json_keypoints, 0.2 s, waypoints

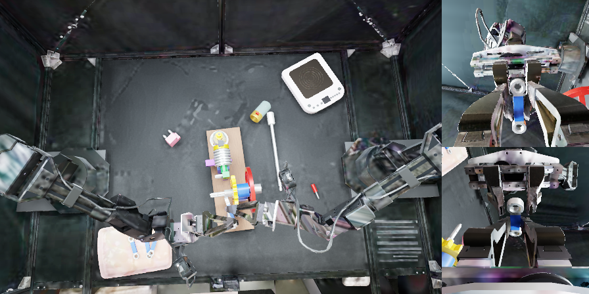R -121 1 278, 22 96 -18, 11 15 98, 11. L -152 1 280, 3 -99 17, -10 -17 -98, 21. Camera -158 24 1053, 23 -1 -97, -4 -100 0
{"right": {"points": [-148.0, -114.5, 298.6, -122.6, -1.9, 262.1, -119.3, 3.0, 292.9]}, "left": {"points": [-155.2, 119.3, 259.6, -153.9, -2.4, 259.7, -149.6, 4.7, 300.3]}}

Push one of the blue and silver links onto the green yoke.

{"right": {"points": [-148.2, -114.5, 298.5, -122.4, -1.1, 267.5, -120.3, 2.0, 287.2]}, "left": {"points": [-154.9, 119.3, 259.8, -152.9, -0.6, 270.5, -150.8, 2.8, 290.1]}}
